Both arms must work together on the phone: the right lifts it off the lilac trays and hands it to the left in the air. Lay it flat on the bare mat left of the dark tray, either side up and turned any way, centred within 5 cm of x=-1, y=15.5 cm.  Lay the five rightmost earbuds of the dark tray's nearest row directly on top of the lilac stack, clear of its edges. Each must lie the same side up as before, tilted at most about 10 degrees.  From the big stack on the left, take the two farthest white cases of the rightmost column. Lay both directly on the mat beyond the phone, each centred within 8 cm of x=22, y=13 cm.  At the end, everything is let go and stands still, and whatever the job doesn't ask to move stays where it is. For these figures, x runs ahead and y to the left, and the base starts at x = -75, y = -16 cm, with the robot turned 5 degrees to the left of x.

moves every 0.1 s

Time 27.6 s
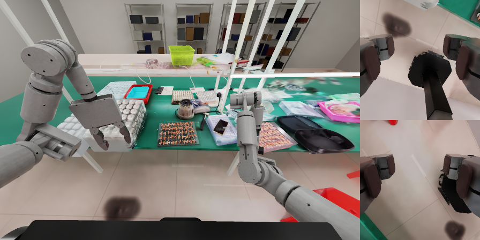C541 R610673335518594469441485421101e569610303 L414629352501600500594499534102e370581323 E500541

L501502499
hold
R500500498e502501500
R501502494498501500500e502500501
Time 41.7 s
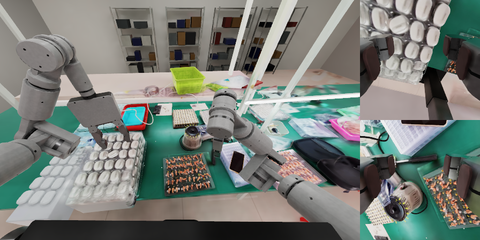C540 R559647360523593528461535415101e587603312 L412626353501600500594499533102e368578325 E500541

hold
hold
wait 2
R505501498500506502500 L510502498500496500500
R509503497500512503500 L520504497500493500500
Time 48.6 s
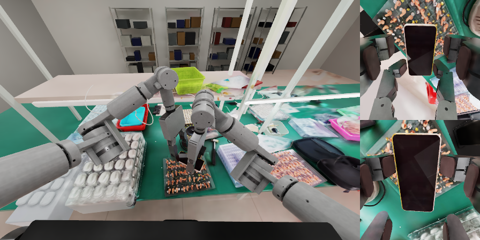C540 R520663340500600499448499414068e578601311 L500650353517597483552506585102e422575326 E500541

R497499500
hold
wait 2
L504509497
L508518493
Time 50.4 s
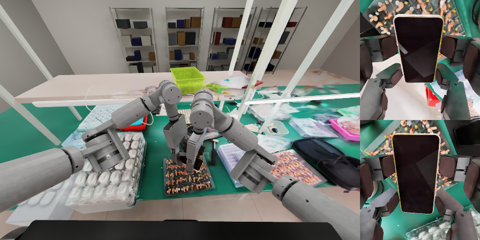C540 R519662340499600499450499414068e577601311 L504662349517597484550506586066e422583324 E500541

hold
hold
L500501500500500500506
hold
hold
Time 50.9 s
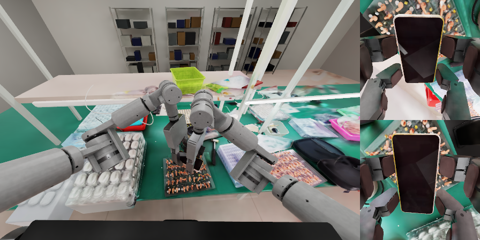C540 R519663340499600499450499414068e577601311 L504662349517597484550506586066e422583324 E500541

hold
hold
R500500500500500500540
R500499500500500500540
R501499500500500500524
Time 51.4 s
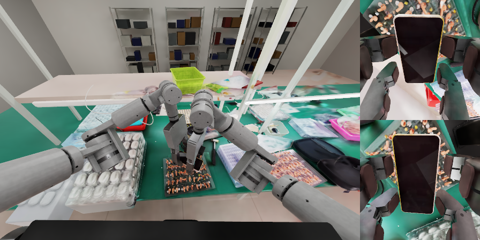C540 R519663340500600499450499414099e577601311 L504662349517597484550506586066e422583324 E500541

hold
R505490497
R510480494e506491507
R525482487500499500500e517500505
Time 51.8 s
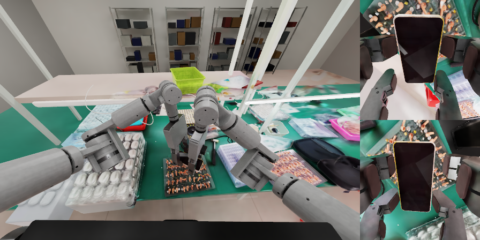C540 R523658338500600499450499413101e580600312 L504662349517597484550506586066e422583324 E500541

R540486480500497500500
R536505482501484500500 L490500501501506501500
R528523486501472500500 L479501502501511501500
R524530488499470500500 L465503504501517502500
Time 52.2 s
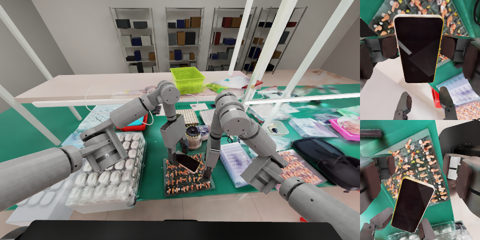C540 R537661331500600500477500403101e591607310 L498663350513598483561506579066e419583325 E500541

R522531490499470500500 L455504505502523503500
R518535492500476500500 L449503507502526504500
R515540494500482499500e521526481 L446503507502528504500e483505502
R510534496500491499500e510524481 L444504507502528504500e480512500
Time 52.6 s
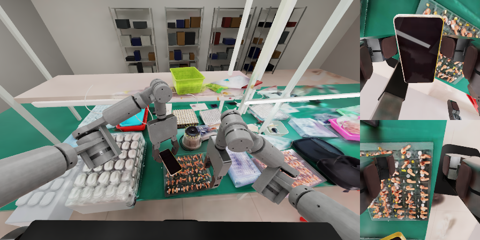C540 R543675328500600500510500401101e602615305 L478664353502599483585507552066e413582327 E500541

R502526496 L446504505502528503500
R501514498 L449504505502525503500
R502503499 L454504505502522503500
L466503504502516502500e487517495
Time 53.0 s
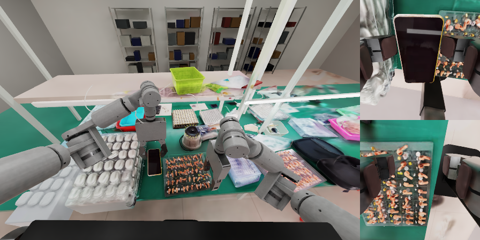C540 R543681327500600499512499401101e603619302 L455665356491599488599511513066e401585327 E500541

Re495505496 L475502503501512502500e496519494
Re495505496 L490502500500506501500
hold
hold
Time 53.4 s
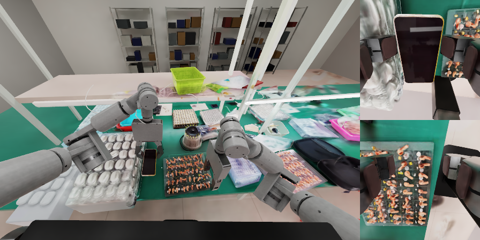C540 R544681327500600500512500401101e603620301 L451666356489599489599512505066e400590326 E500541

hold
hold
L501512500
L501525501
L500540500
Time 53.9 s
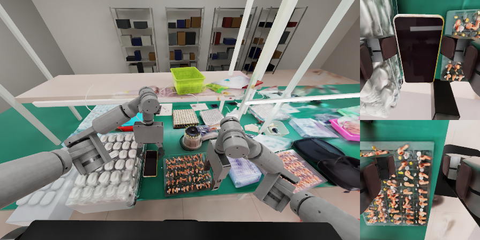C540 R543681327500600500512500401101e602620301 L451671357489599490599511505066e400592325 E500541

L500551499499500500500e506531486
L500545498e509530486
L503535497
L500526498
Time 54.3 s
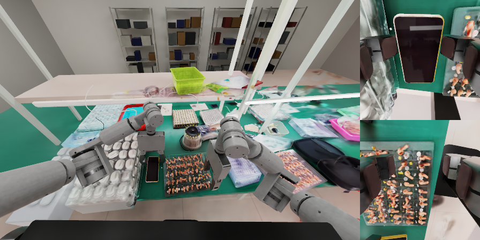C540 R543681327500600500512500401101e602620301 L452690356489599489599511505066e401603320 E500541

L499518498
L500508499499500500522e507509494
L500502499499500500522e509508495
L502501498500500500530
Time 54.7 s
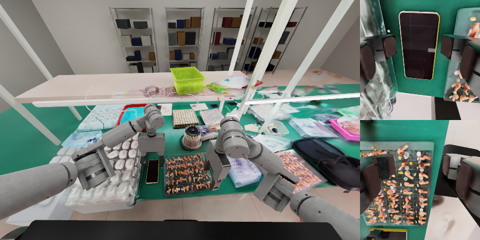C540 R543681327500600500512500401101e602620301 L451694357489599489599512505084e403606318 E500541

L501500499500500500514
hold
hold
hold
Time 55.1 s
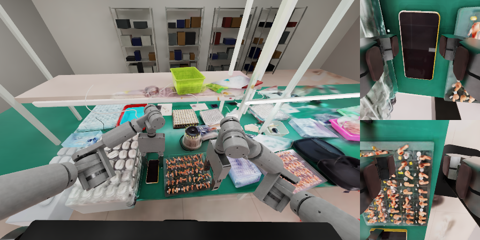C540 R543681327500600500512500401101e602620301 L451694357489599489599512505090e403607318 E500541

hold
hold
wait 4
L500487500
L500474500
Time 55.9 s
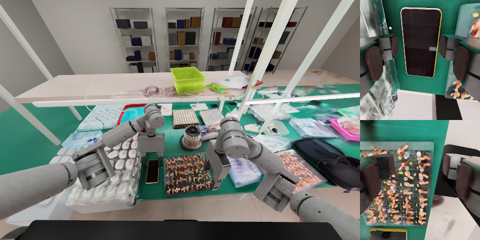C540 R543681327500600500512500401101e602620301 L450692356488599488599512505092e403605319 E500541

L501463501500510499512
L501457502501521498512
L501460502501528497500
L499465502500531496500
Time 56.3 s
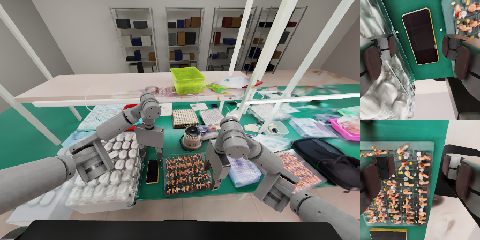C540 R543681327500600500512500401101e602620301 L452677356489599491597509478101e402599322 E500541

L499466502501532496500
L499467502501533496500e495488505
L500467501501533496500e497488505
L501467500500532496500
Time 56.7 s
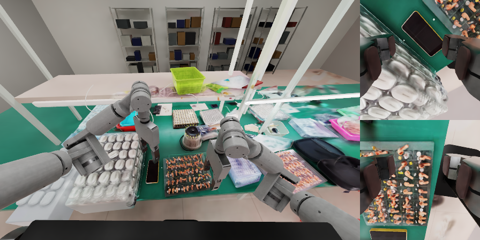C540 R543681327500600500512500401101e602620301 L451662356492600496573504432101e399593325 E500541

L500466501500533497500
L500466502501533496500
L494465506501533496500e492484504
L488464511501532496500e491484504
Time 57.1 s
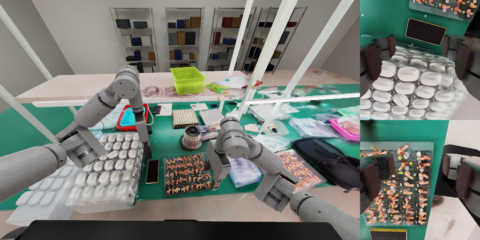C540 R543681327500600500512500401101e602620301 L450646357497600500523500403101e394584328 E500541

L473472523500522497500
L456479536501513499500
L449485540501505499500
L449489541e480487499
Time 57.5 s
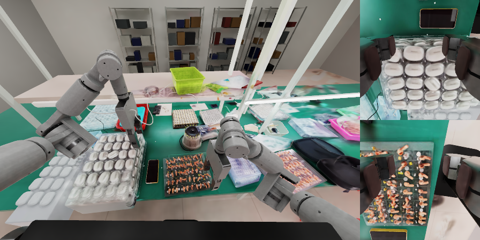C540 R543681327500600500512500401101e602620301 L435638369500600501504501400101e384576329 E500541

L452494537e488490499
L458497533
L475509518
L491519506
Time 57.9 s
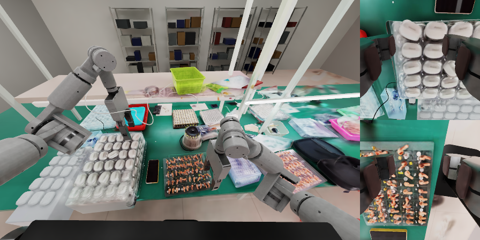C540 R543681327500600500512500401101e602620301 L418638384501600502506502400101e379573328 E500541

L498513501e504512499
L499504499e506506500
hold
hold
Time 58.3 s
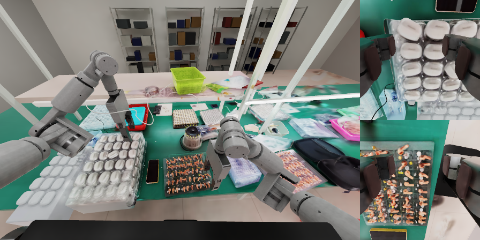C540 R543681327500600500512500401101e602620301 L418641384500600501506501400101e379577328 E500541

hold
L506507508504501501475
L512513517509501502475
L513518516509501502500
L512521514508501502505
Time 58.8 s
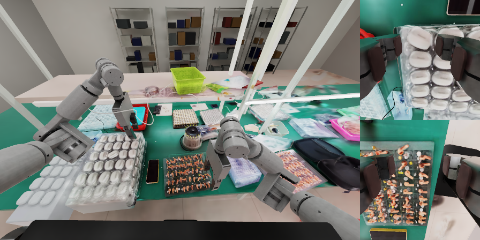C540 R543681327500600500512500401101e602620301 L423646390498599513504513401076e380582327 E500541

L507520507504500501500e505522495
L502518501e504517495
L500511503
L499504507
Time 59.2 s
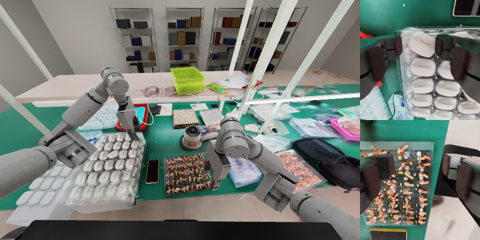C540 R543681327500600500512500401101e602620301 L424653392498599515505515401075e381588325 E500541

L499502510
L499503510
L499502506500500500513
L500500501500500500513
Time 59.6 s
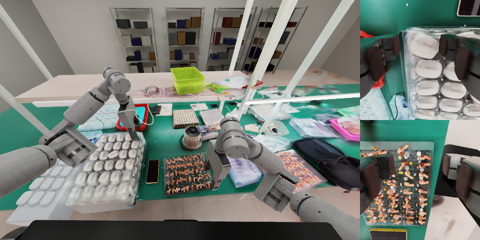C540 R543681327500600500512500401101e602620301 L423654395498599515505515401084e381587326 E500541

Le504505499
Le504505499
hold
hold
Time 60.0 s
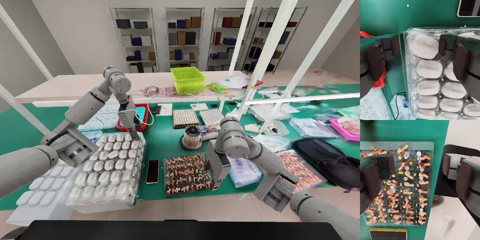C540 R543681327500600500512500401101e602620301 L424653395498599515504515401086e383587326 E500541

hold
hold
hold
hold
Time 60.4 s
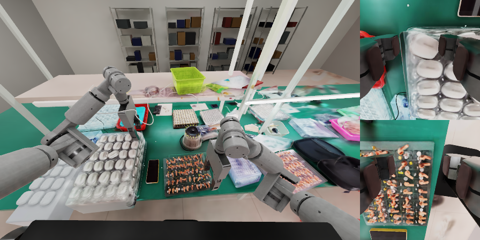C540 R543681327500600500512500401101e602620301 L424653396498599515505515401086e383587326 E500541

L499499495501500500491
L498498490501500500490
L499502493
L499505496
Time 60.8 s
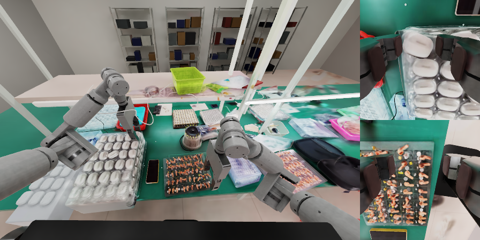C540 R543681327500600500512500401101e602620301 L423653393498599516504516401075e381590325 E500541

L499504502
L499502507
L500501505500500500515
L500500501500500500513
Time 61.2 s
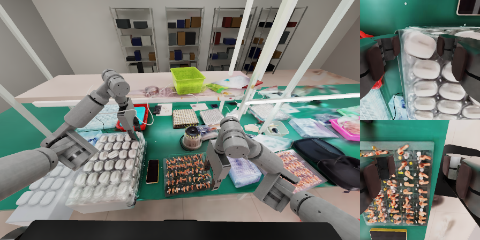C540 R543681327500600500512500401101e602620301 L423655394498599515505516401085e381590324 E500541

hold
hold
hold
hold
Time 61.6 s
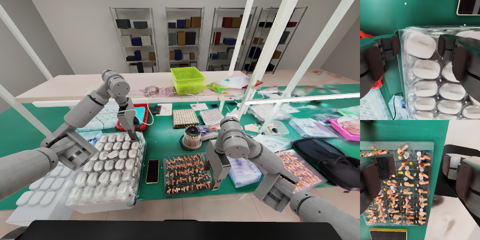C540 R543681327500600500512500401101e602620301 L423655394498599515505516401085e381590324 E500541

hold
hold
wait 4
L501502500
L502504500
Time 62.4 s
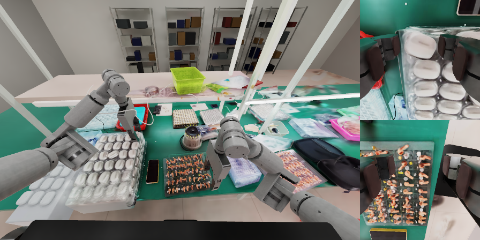C540 R543681327500600500512500401101e602620301 L423655394498599516505516401085e381590324 E500541

L502506500
L501506500
L500504499
hold
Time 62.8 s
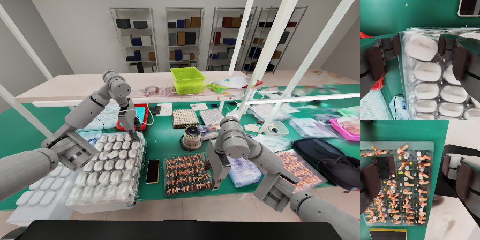C540 R543681327500600500512500401101e602620301 L424656394498599516504516401085e381591324 E500541

L500500499500500500482
L500500498500500500482
L500500498500499500506
L500498499
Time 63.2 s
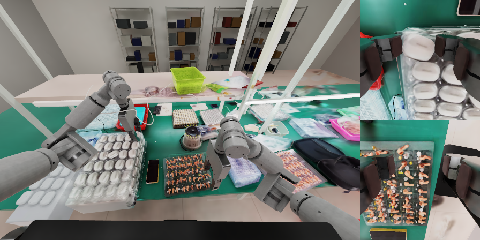C540 R543681327500600500512500401101e602620301 L423657394498599516504516401064e381591324 E500541

hold
hold
hold
hold
L500491500
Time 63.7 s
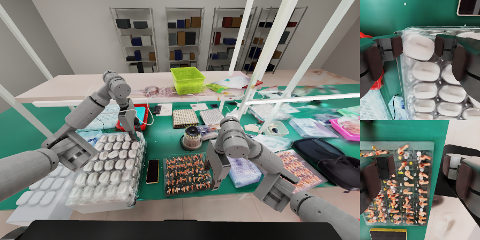C540 R543681327500600500512500401101e602620301 L423657394498599516504516401065e381591324 E500541

L500483500e507493503
L510479501e515489506
L521477502
L531487504
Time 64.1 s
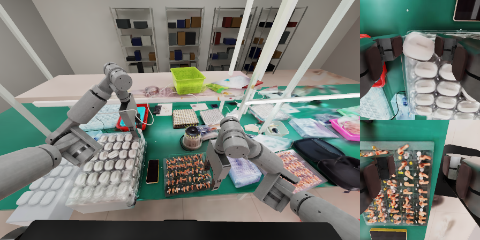C540 R543681327500600500512500401101e602620301 L429648394498599516505516401065e388586326 E500541

L539498505
L532501503
L522500502
L511500501
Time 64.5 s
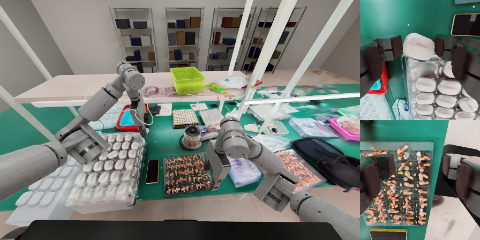C540 R543681327500600500512500401101e602620301 L441648394498599516504516401065e396584328 E500541

L503500500
hold
hold
L509505501
L518511502
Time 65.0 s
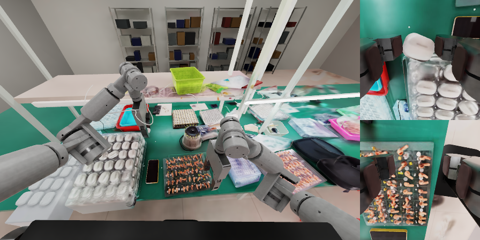C540 R543681327500600500512500401101e602620301 L443649395498599516505516401065e399583328 E500541

L530519503
L538524503
L540533502498501498500
L538540502498501496500
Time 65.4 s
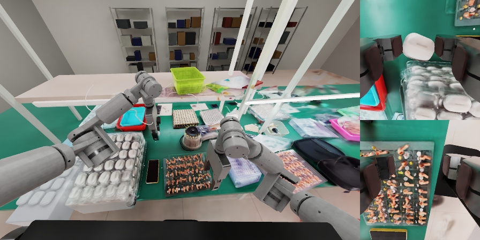C540 R543681327500600500512500401101e602620301 L460661397500599515505515401065e407585327 E500541

L530547500497501493500
L522552499495501491500
L514553499495501492500e490515496
L509552499496501493500e488514496
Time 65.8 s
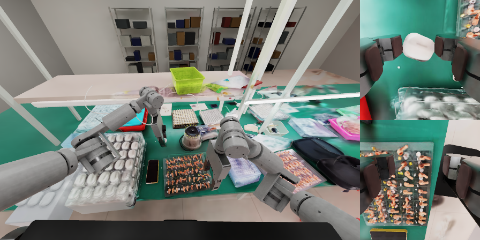C540 R543681327500600500512500401101e602620301 L469683397513599509504509400065e408592324 E500541

L502542499498500497500
L499533499
L499524499
L500516499
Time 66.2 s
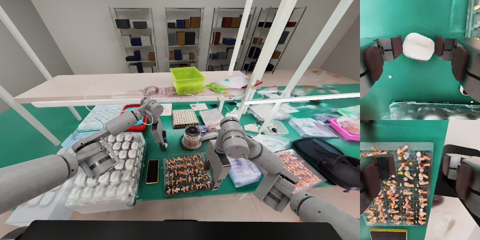C540 R543681327500600500512500401101e602620301 L469696397514599508505507400065e406596323 E500541

L500508499500500500524e495499501
L500503499500500500524e494497502
L499500500500500500506
hold
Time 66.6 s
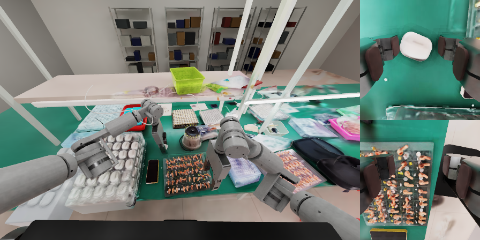C540 R543681327500600500512500401101e602620301 L469698396514599507504507400084e405596323 E500541

hold
hold
hold
hold
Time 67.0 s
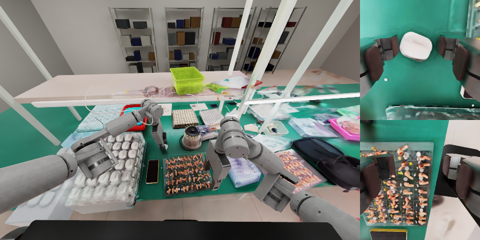C540 R543681327500600500512500401101e602620301 L469698396514599507504507400086e405596323 E500541

hold
hold
L500488500
L500476500
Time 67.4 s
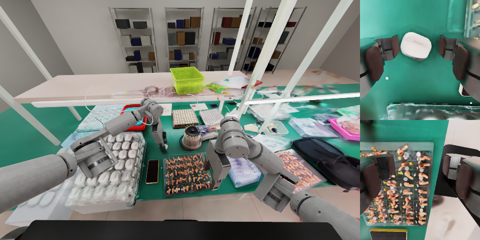C540 R543681327500600500512500401101e602620301 L469695396514599507504507400086e406594324 E500541

L501460500500500501518
L501448499499500502518
L502441499499500504500
L503438498498500505500
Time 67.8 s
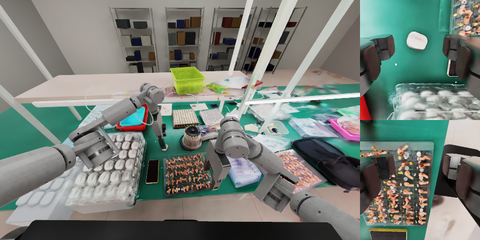C540 R543681327500600500512500401101e602620301 L469673395509599505505505400102e410582327 E500541

L502438496497500505500
L502436495497500506500
L491442489498500505500
L478447483498499504500
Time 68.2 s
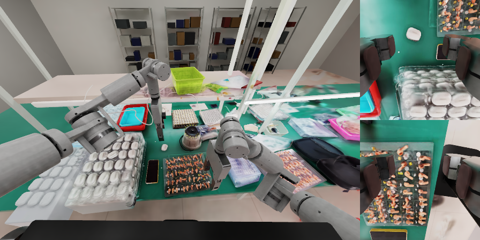C540 R543681327500600500512500401101e602620301 L468650391502600501504501400102e418562328 E500541

L465464478
L455479474500500501500
L450489472
L445495471
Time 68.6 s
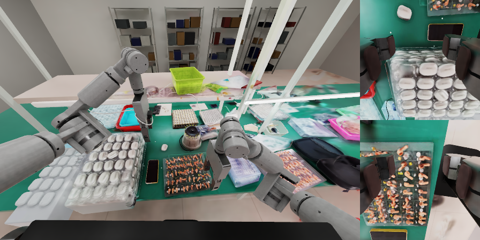C540 R543681327500600500512500401101e602620301 L446638379499600500505500400102e399571330 E500541

L447496471
L446496470e464532491
L453498474e473529490
L459501476
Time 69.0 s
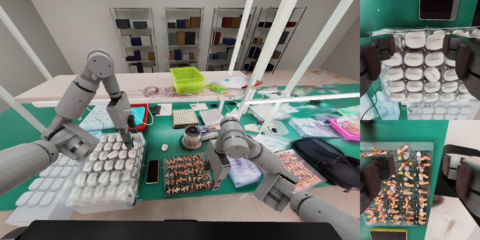C540 R543681327500600500512500401101e602620301 L425636367499600500504500400102e385582327 E500541

L477511487
L492520496
L499514498
L500504499
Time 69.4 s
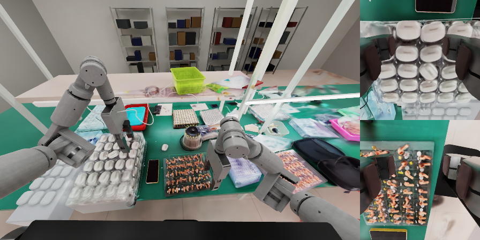C540 R543681327500600500512500401101e602620301 L421642364500600499505500400102e380589325 E500541

hold
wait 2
L504505508500500501475
L508509517501500501475
L509512520
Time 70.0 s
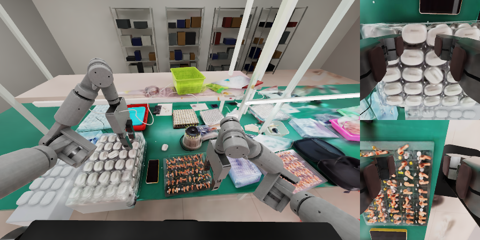C540 R543681327500600500512500401101e602620301 L423645369499600501505501400073e381588325 E500541

L509515521
L505517512
L501517503
L500512503
